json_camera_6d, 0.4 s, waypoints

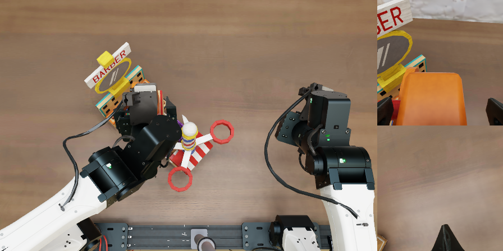R 236 -11 734, -1 -30 95, 95 29 11, 0. L -89 -51 712, -2 -69 72, 100 -4 -1, 81. Camera 896, 1 -29 -96
{"right": {"position": [0.236, -0.011, 0.734], "rotation": [0.312, -0.907, -0.281, 0.950, 0.294, 0.105], "gripper": 0.000}, "left": {"position": [-0.089, -0.051, 0.712], "rotation": [-0.038, -0.721, -0.692, 0.999, -0.045, -0.008], "gripper": 0.081}}

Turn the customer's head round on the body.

{"right": {"position": [0.236, -0.011, 0.734], "rotation": [0.313, -0.907, -0.281, 0.950, 0.295, 0.105], "gripper": 0.000}, "left": {"position": [-0.094, -0.049, 0.724], "rotation": [-0.023, -0.729, -0.684, 0.999, -0.051, 0.020], "gripper": 0.082}}
